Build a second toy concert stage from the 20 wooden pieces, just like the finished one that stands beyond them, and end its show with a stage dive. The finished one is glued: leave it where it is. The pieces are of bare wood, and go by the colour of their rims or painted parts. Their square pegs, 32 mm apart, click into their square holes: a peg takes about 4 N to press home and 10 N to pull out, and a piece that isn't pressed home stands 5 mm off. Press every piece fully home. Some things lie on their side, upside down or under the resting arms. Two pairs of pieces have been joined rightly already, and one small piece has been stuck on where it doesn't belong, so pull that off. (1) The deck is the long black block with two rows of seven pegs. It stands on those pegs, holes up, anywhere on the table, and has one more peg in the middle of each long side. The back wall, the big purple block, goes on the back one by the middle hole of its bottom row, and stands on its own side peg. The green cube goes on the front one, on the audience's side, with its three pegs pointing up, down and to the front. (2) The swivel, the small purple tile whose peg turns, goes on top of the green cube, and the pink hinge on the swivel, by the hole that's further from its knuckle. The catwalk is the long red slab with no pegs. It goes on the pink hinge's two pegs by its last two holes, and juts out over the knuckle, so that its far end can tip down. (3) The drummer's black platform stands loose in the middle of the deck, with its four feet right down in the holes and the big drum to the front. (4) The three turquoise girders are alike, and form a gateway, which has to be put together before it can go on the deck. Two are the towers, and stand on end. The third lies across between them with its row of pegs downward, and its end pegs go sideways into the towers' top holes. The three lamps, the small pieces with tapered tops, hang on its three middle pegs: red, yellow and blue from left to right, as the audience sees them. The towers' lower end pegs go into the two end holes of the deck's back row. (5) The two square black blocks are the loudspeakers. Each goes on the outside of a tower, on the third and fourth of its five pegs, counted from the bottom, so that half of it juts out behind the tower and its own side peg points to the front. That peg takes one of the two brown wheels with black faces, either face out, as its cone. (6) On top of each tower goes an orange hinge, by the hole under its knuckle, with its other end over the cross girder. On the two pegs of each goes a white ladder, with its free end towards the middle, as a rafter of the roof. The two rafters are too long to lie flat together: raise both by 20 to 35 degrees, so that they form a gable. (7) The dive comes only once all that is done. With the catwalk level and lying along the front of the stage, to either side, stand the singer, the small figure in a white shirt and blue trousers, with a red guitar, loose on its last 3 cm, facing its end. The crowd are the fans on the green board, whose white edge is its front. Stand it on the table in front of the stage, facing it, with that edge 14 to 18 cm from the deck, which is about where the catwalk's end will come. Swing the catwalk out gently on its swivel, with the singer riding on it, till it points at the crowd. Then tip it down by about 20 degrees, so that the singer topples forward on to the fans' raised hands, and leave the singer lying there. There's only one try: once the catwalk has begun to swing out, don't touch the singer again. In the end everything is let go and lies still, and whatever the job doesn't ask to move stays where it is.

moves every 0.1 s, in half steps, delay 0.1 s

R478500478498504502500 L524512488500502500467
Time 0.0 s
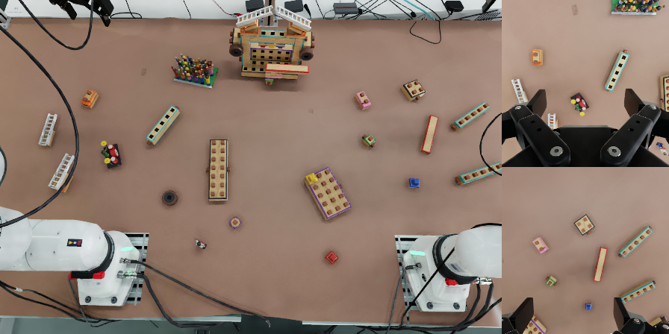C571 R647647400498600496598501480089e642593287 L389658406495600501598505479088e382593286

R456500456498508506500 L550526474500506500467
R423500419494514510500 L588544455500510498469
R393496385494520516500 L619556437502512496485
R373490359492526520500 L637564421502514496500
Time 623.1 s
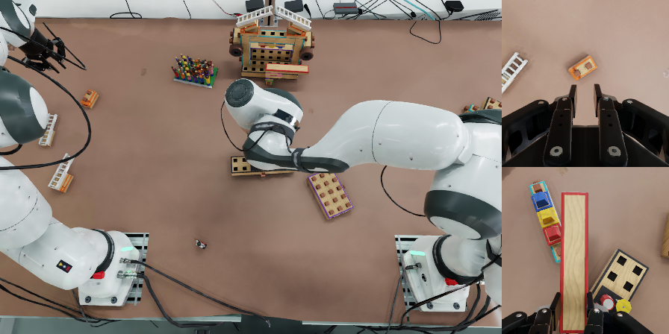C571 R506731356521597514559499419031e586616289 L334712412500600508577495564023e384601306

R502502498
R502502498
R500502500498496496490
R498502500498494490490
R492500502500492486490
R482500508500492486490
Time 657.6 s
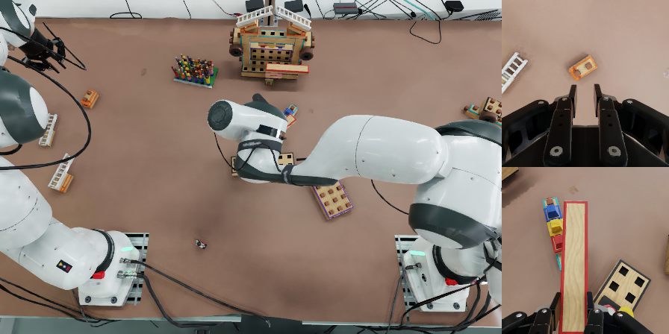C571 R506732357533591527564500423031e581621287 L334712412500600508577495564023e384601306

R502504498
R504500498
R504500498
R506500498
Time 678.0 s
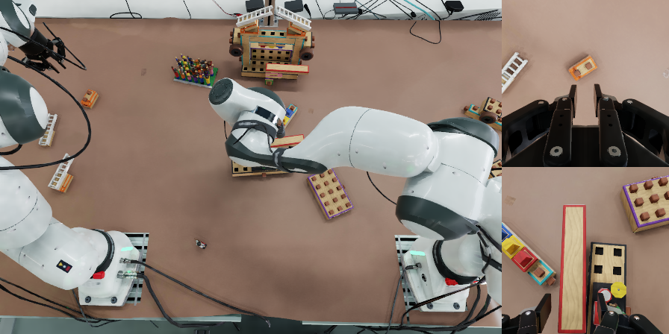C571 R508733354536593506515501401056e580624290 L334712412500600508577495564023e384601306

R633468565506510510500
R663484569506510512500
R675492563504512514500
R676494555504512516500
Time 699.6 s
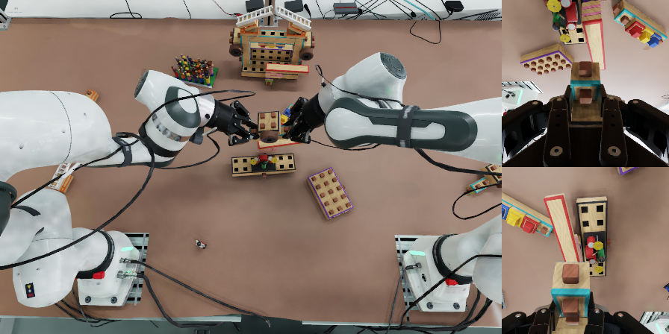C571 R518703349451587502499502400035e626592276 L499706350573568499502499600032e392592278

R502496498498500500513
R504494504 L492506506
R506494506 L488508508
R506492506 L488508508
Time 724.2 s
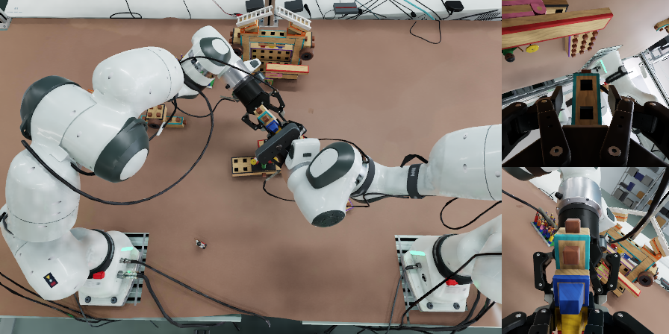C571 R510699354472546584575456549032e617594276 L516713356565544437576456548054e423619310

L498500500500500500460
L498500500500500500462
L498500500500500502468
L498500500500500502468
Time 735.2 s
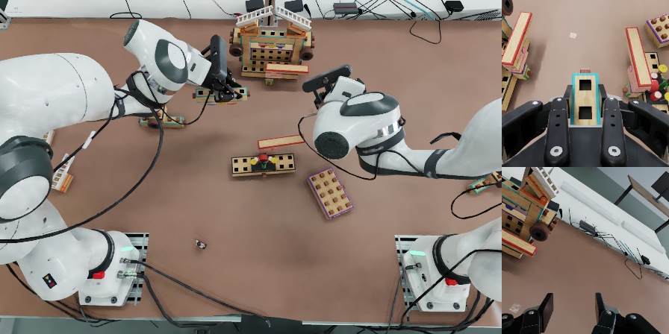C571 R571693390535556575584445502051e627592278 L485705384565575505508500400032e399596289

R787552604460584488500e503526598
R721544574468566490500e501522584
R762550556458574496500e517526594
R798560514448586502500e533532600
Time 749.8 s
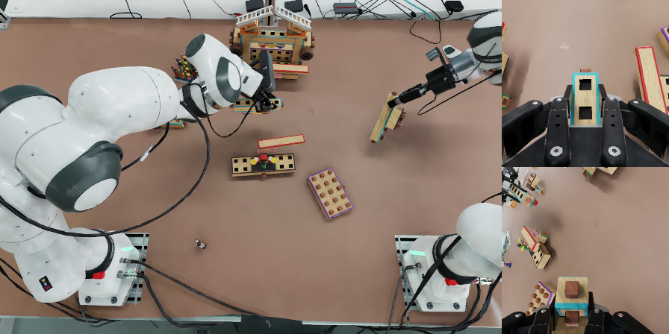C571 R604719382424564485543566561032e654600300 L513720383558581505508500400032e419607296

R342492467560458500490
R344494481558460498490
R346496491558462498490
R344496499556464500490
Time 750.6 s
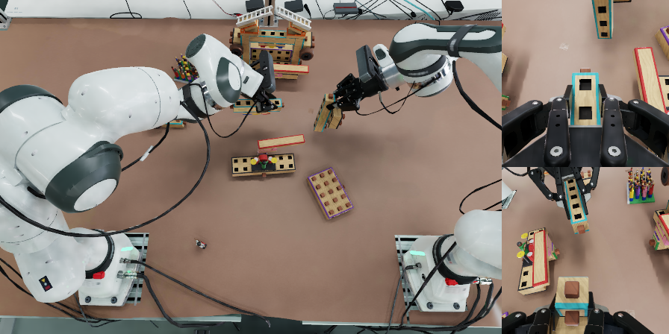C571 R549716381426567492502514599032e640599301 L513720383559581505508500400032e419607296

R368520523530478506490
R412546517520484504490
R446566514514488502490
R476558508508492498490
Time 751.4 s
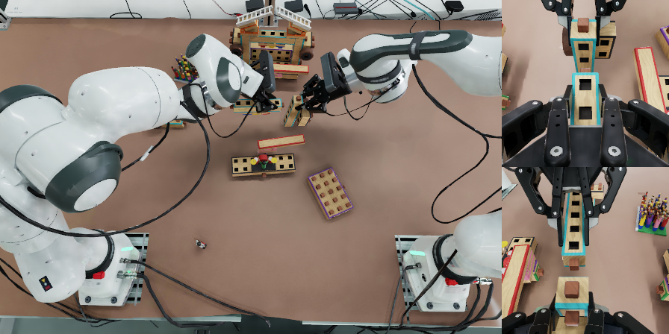C571 R531723385423563493493502600032e639609316 L513720383559581505508500400032e419607296

R502504494506496492490
R502504492504498492490
R504504492
R506502494
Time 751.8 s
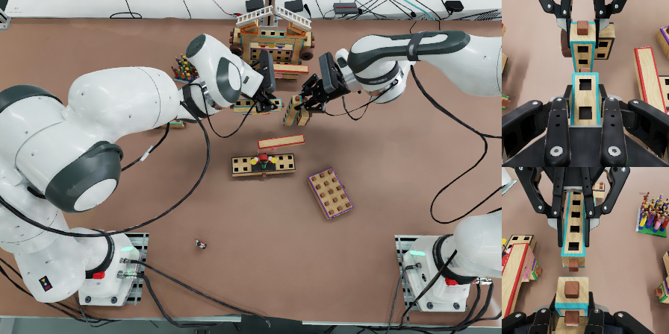C571 R530724385424565494491500600032e639609316 L513720383559581505508500400032e419607296

R508500496
R508498496
R508496496
R506496494
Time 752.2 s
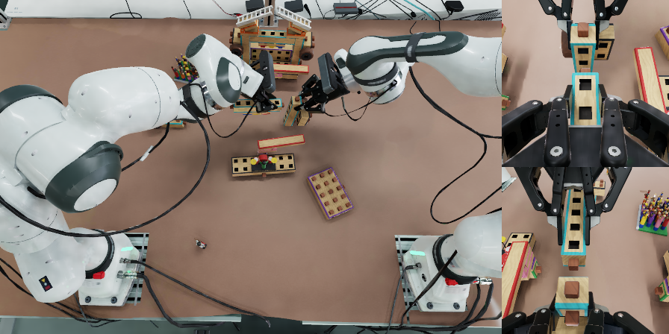C571 R530724385425565494492500600032e638609316 L513720383559581505508500400032e419607296

R506498492
R504500492
R502500494
hold
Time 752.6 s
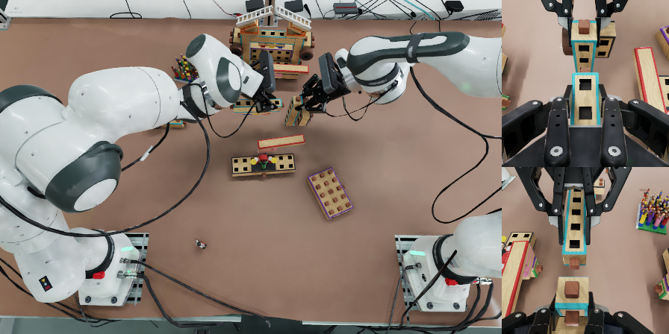C571 R531724385425566494492500600032e638608315 L513720383559581504508500400032e419607296

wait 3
R498506500 L508498500502500498490
R498512500 L516498502502502494490
R498516498 L522498502502502494490
R498518500500500500490 L526498502504502492490
R496514502 L526498504502500492490
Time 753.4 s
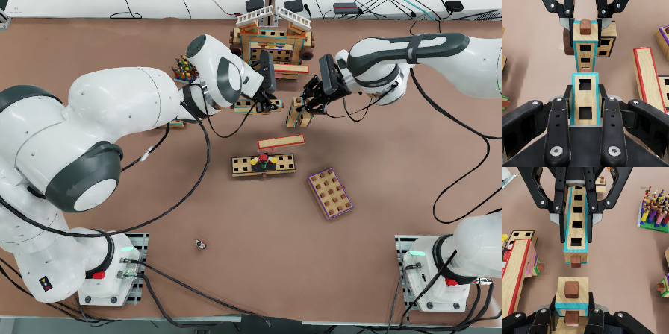C571 R532725384426567494492500600032e638608315 L514719383559581504507500400032e419607296

R494512504 L520498506502500492490
R494510506 L516500510502500494490
R494508506 L514500512502498494490
R494508506 L514500510
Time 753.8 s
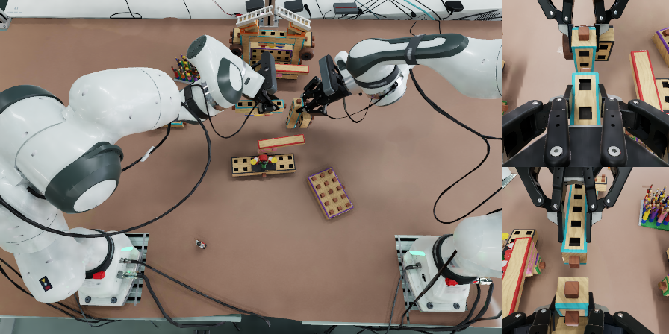C571 R532725383426567494492500600032e637608315 L515719382560580504507500400032e419608296

R494508506 L514502510
R494508506 L512502510
R494508504 L508504510
R494508504 L504502508
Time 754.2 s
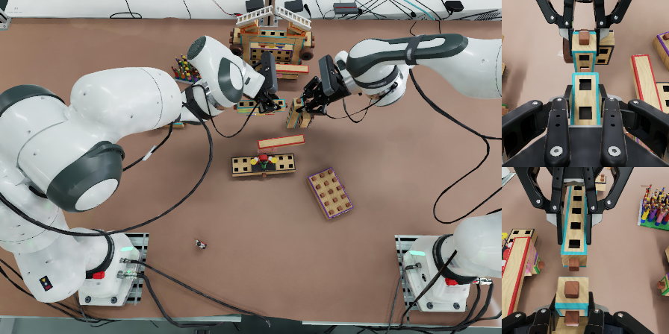C571 R532725384426567494492500600032e637608315 L516719383561579504507500400032e419608297

R496506504 L502500504
R496504504
R496504504
R496504504
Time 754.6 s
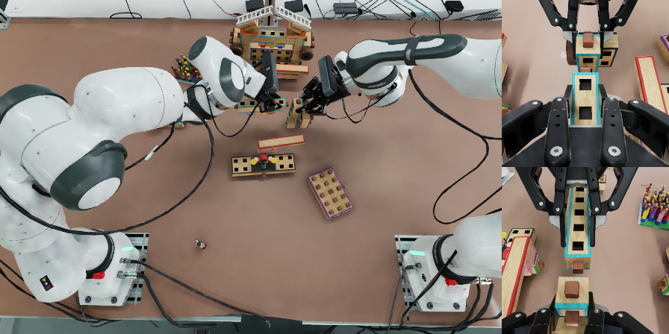C571 R532726384426567494492500600032e637608315 L517719384562579505508500400032e420609297

R496504504
R496504504
R498504504
R498504502
R500504502
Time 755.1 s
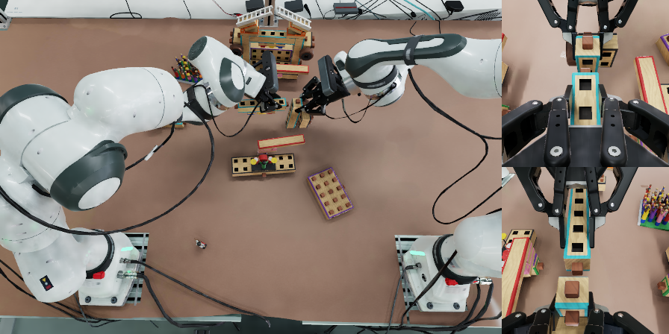C571 R531726384426567494492500600032e637609315 L517719384562579505508501400032e420609297

R500504502
R500504502
R500504502
R502504502 L504500496
R502504502 L512502496500502502490
R502504502 L512502496
R502504502 L510502498
R502504502 L506504500
R502504502 L504504500
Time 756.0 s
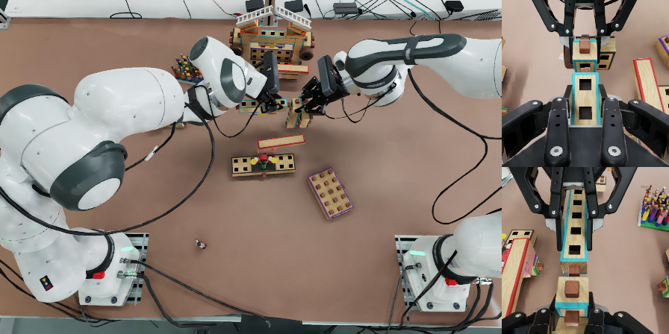C571 R531726384426567494492500600032e637609316 L518719383562578505507501400032e420609297

R502504502 L502506502
R502504502 L502506502
R502504502 L500506504
R502504502 L498506504
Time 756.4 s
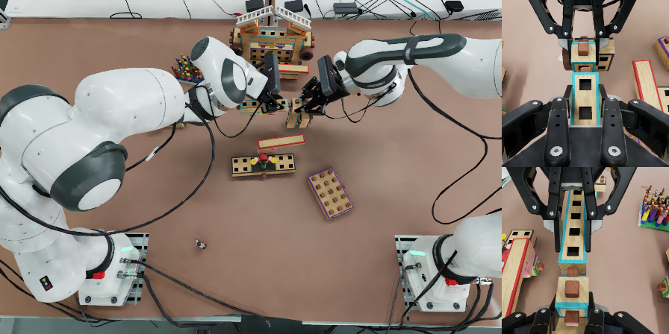C571 R531726384426567494492500600032e637609316 L519719383562578505506501400032e420609297

R502504502 L498504504
R504504502 L498502502
R504504502
R504504502
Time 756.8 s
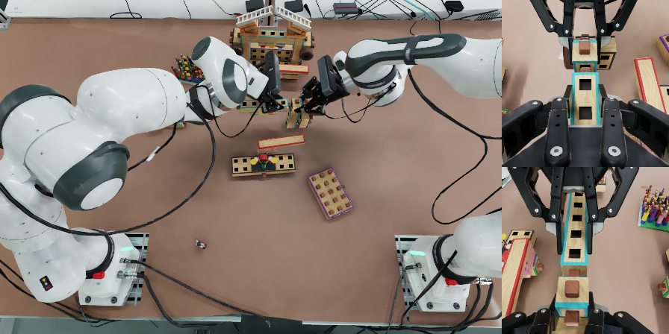C571 R531726384426567494492500600032e637609316 L518720383561579505507501400032e421609298

R504504502
R504504502
R504504502 L500500498500500498490
R504504502 L502500498498500494490
R504504502 L504500498
R504504502 L506500498
R504504502 L508500500
R504504502 L510500500
R504504502 L512498500
R504504502 L514498500
R504504502 L516498498
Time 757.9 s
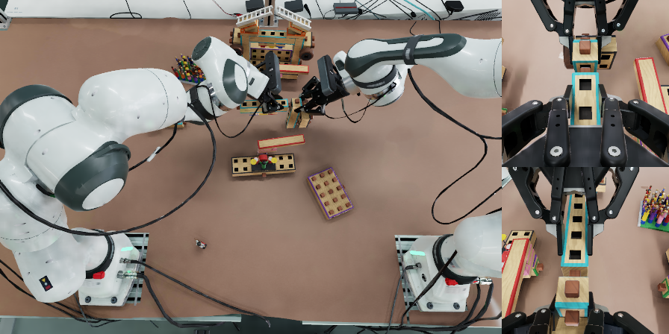C571 R531726384426567494492500600032e637609316 L519720383561579505507501400032e421610298

R504504502 L516498498
R504504502 L514498498
R504504502 L512498498
R504504502 L512496498
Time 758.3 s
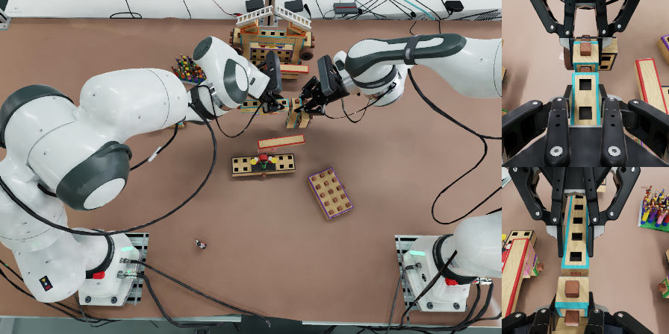C571 R531726384426567494492500600032e637609316 L519720383561579505507501400032e421610298

R504504502 L512496498
R504504502 L512496498
R504504502 L512496496
R504504500 L512496496
R502504500 L510496496
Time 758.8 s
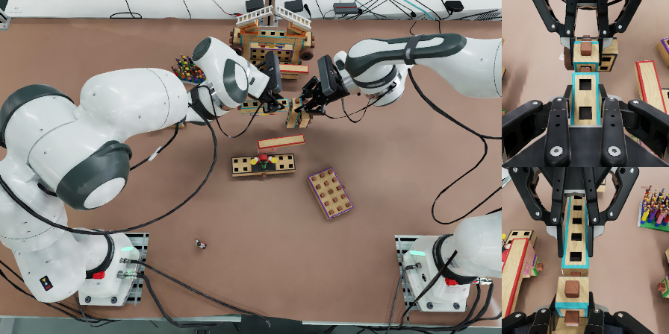C571 R531726384426567494492500600032e638609316 L519720384562578505508499400032e421610298

R502504500 L510496496
R502504500 L510496496
R500504500 L508496496
R500504498 L508496496
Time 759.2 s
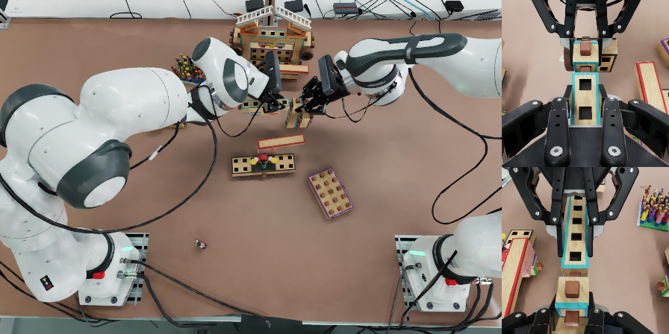C571 R531726384426566494492500600032e638609316 L520720384563578505508500400032e421610299

R498504498 L506496494
R498504498 L506498496
R498504498 L506498496
R496504496 L504498496
R496504496 L504500496
R496504496 L502500496
R496504496 L502500496
R496504496 L502500496
R496504496 L502500496
R496504496 L502500496
R496504496 L502500496
R496504496 L502500496
R496504496 L502500496
R496504496 L496500498498500502490
R496504496 L490498502
R496504496 L490498502
R496504496 L490498500
R496504496 L490500500
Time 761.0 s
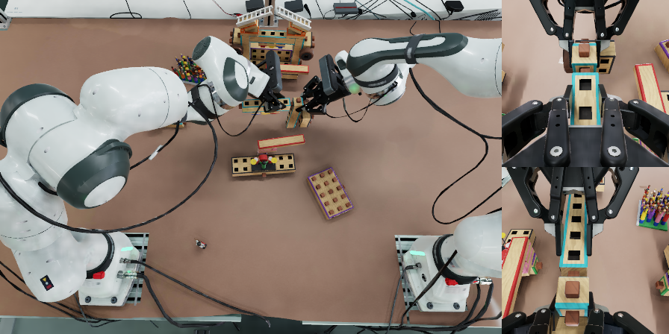C571 R532726385425566494492500600032e638609316 L521719384563577504507500400032e421610299

R496504496 L490502500
R496504496 L490502500
R496504496 L490502500
R496504496 L490502500
R496504496 L490502500
R496504496 L490502500
R496504496 L490502500
R496504496 L490502500
R496504496 L490502500
R496504496 L490502500
R496504496 L490500500
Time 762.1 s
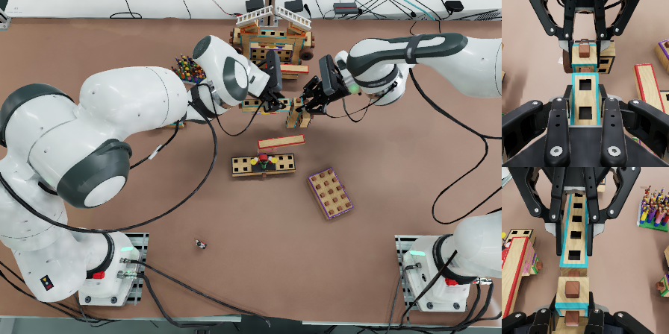C571 R532726384425566494492500600032e638609316 L520719384563578503507499400032e421610299

R496504496 L492500502
R496504496 L492500502
R496504496 L492500502
R498504498 L494500502
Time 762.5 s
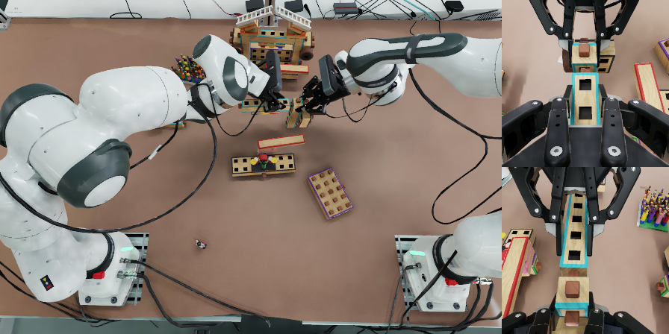C571 R531726384425566494492499600032e638609316 L520720384563578503507499400032e421610299

R498504498 L494500500
R498504498 L496500498
R500504498 L496500498
R500504498 L496500496
R500504498 L496500498500498502490
R500504498 L496500498
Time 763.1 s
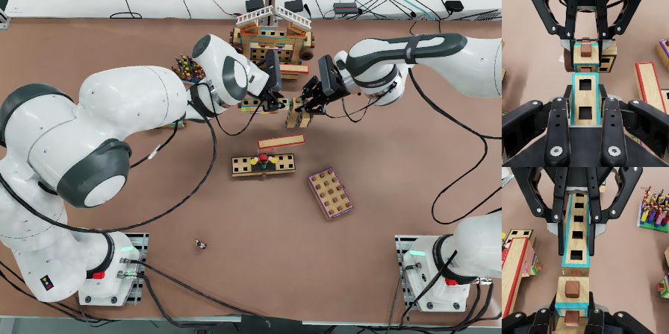C571 R531726384425566494492499600032e638609316 L519720384562578503507499400032e421610299

R500504498 L498500500
R500504498 L502500500
R500504498 L504500502
R500504498 L506502502
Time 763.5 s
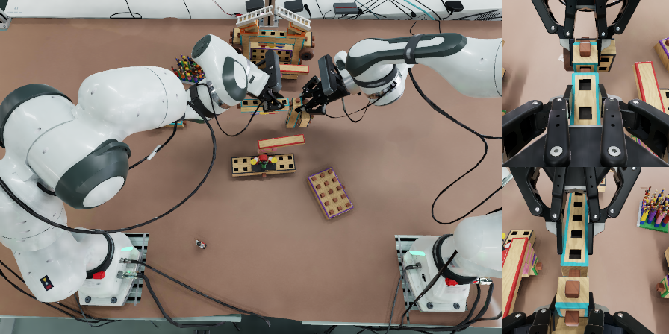C571 R531726384425566494492499600032e638609316 L519719384562578504507499400032e421610298

R500504498 L506502504
R502504498 L508502504
R502504498 L510502504
R502504498 L510502506
R502504498 L510502506
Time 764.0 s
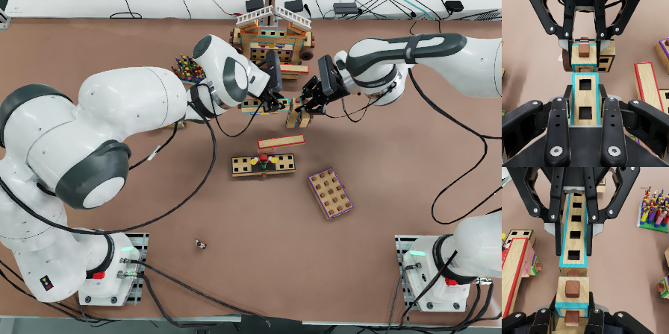C571 R531726384425566494492499600032e638609316 L520719383562579504508499400032e421610298

R502504498 L510502506
R502504498 L510502506
R502504498 L510502506
R502504498 L510502506
R502504498 L510502506
R502504498 L510502506
R502504498 L510502506
R502504498 L510502506
R502504498 L510502504
R502504498 L508502502
R502504498
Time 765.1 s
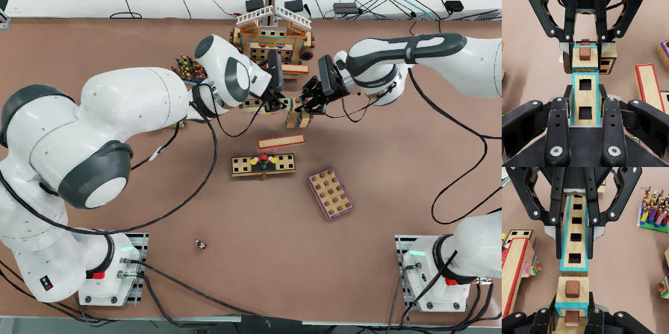C571 R531726384425566494492499600032e638609316 L521720384562579504508499400032e421610298

R502504498
R502504498
R502504496 L500500500500500498490
R502504496 L500502500500500494490
R500504496 L500500498
R498502494 L500500496
R492502490 L504498492500502494490
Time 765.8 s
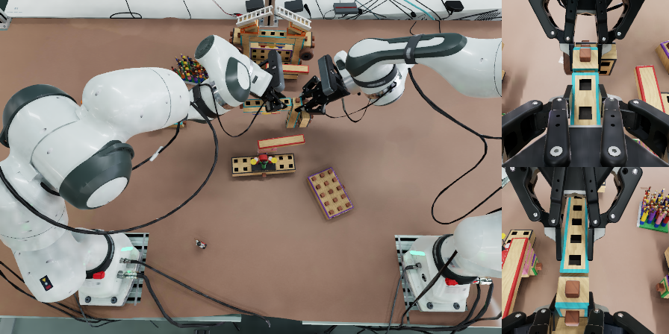C571 R531726384425566494492499600032e638609316 L521720384562578504508499400032e422611299

R488500486498498500490 L510496490502502494490
R480498480 L516494484502502492490
R474496474 L522490480502504492490
R468494468 L526488476502504492490
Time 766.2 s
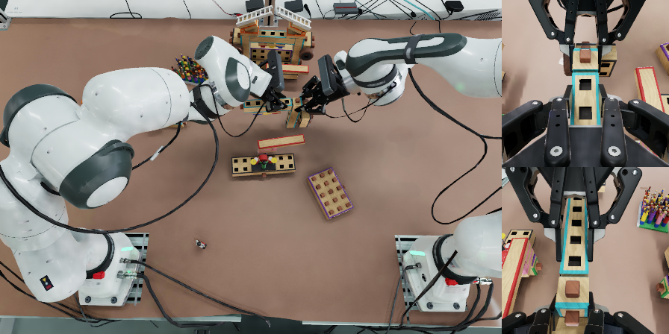C571 R531726384425566494492499600032e638609316 L522720384563578504508499400032e422611299

R464492464498496500490 L528486472500504492490
R466492464 L528484474500508492490
R466492464 L528484474498512492490
R466492464 L528486474500510484490
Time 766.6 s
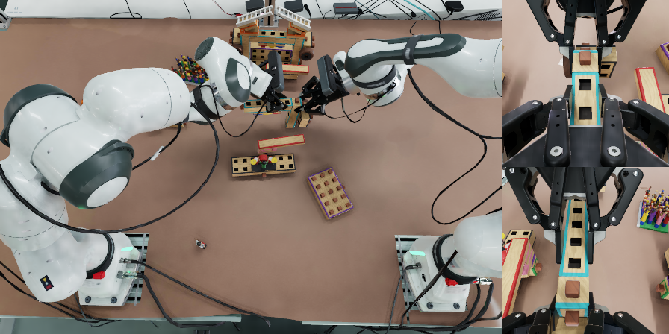C571 R530726384426567495492499600032e638609316 L522720384563577504508499400032e421611299

R466492464 L528488474500508476490
R466492464 L528488472500498480490
R466492464496496502490 L528488468500490490490
R466492464496496502490 L528486468500488504490
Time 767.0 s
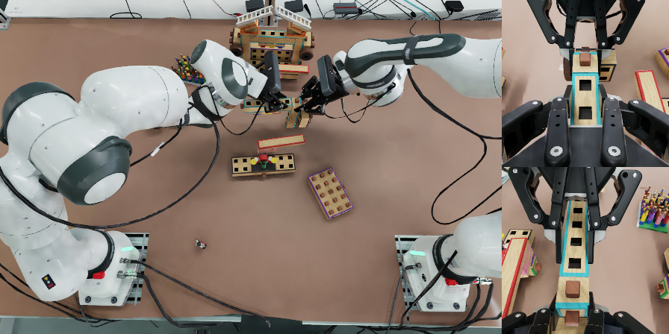C571 R530726384426567495492499600032e638609316 L522720384568573505508499400032e421611300

R466492464496496502490 L528484468498490514490
R466492464496496502490 L528484472496502516490
R466492464494496502490 L530482474496512516490
R466492464494496502490 L530482476496520502490
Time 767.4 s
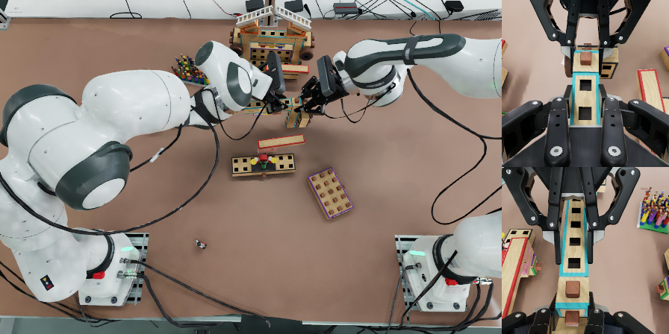C571 R530726384426567495491498600032e638609316 L522720383561579507511501401032e421610298

R468492466494498502490 L530484478496526492490
R468492468494498502490 L530486480498518482490
R470492468494498502490 L532488478498510476490
R470492468494496502490 L532486476500502484490
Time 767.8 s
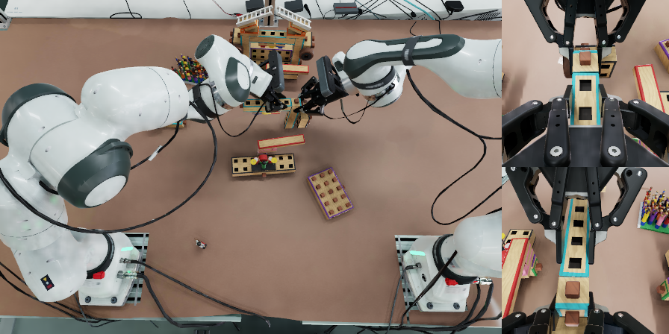C571 R530726384426567495492498600032e637609316 L521720384563578503506499400032e421611299

R470492468494496502490 L532486474500498494490
R480494476 L522492482
R492498484496498500490 L514496488
R496500490 L510498492500498500490
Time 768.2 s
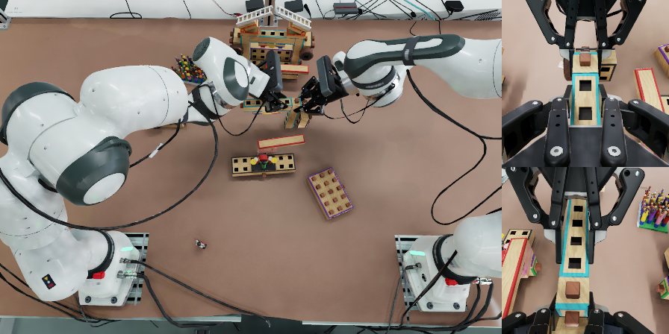C571 R530726384426567495492498600032e637609316 L522719384565576504507499400032e421611300

R502500494 L506500496500498502490
R502500494 L506500496
R502500494 L506502496
R502500494 L506502496
R502500494 L506500496
R502500494 L506500496
R502500494 L506502496
R502500494 L504502496
R502500494 L504502496
R500500494 L504502496
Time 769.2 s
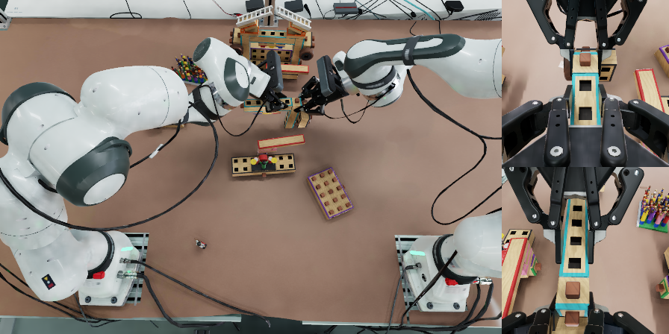C571 R530726384426567495492499600032e638609316 L522719384565576504508499400032e421611300

R500500494 L504502496
R500500494 L504502496
R500500492 L504502496
R500500492 L502502496
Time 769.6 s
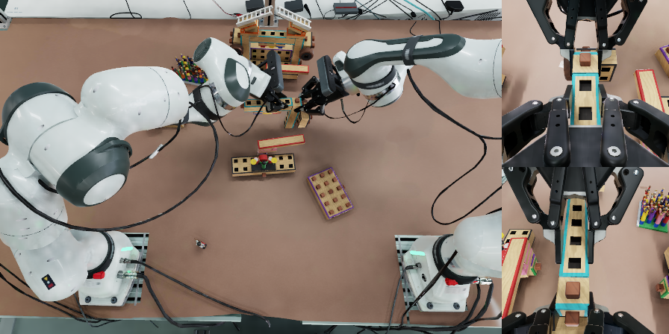C571 R530726384426567495492499600032e638609316 L522719384565576505508499400032e421611300

R500500492 L502502496
R506502498 L498502500
R512504504 L492502504502502502490
R514504506496500500490 L490504506
R516506508 L488504508
R516506508 L488504508
R516506508 L488504508
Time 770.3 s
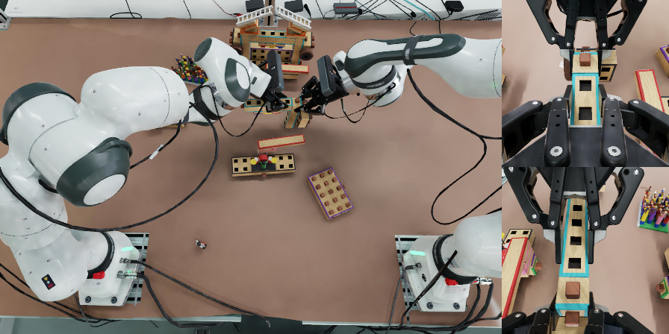C571 R530726384426567495492499600032e638609316 L522719384564576505508499400032e421611300

R516506508 L488504508
R516506508 L488504508
R516506506 L488504508
R516506506 L488504508
R516506506 L488504508
R516506506 L488504506
R516506506 L488504506
R518506506 L490504506
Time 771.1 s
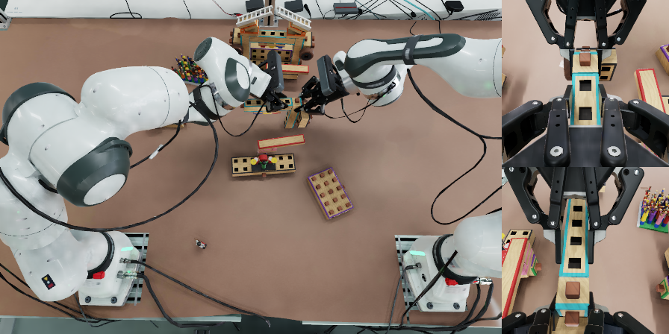C571 R530726384425566494492499600032e638609316 L522719384564577504508499400032e421611300

R518506506 L490504506
R518506506 L490504506
R518506506 L492504506
R520506506 L492504504
R520506504 L494504504
R522506504 L494504502
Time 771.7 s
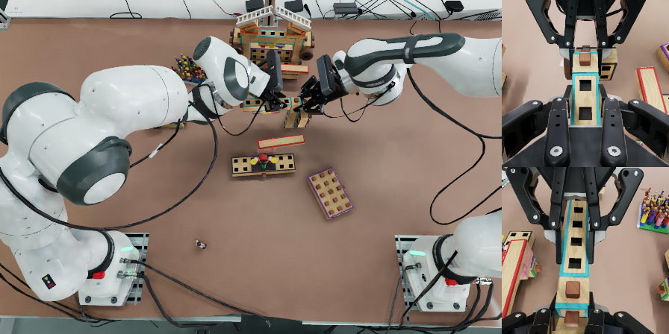C571 R530726385425566494492499600032e638610317 L521720384564576504507500400032e421611300

R522506504 L496502502
R522506504 L496502502
R522506504 L496502502
R524506504 L496502502
R524506502 L496502502
R524506502 L496502502
R524506502 L496502500
R524506502 L496502500
R524506502 L496502500
R524506502 L496502500
R524506502 L498502500500498500519
R524506502 L498500500500498500519
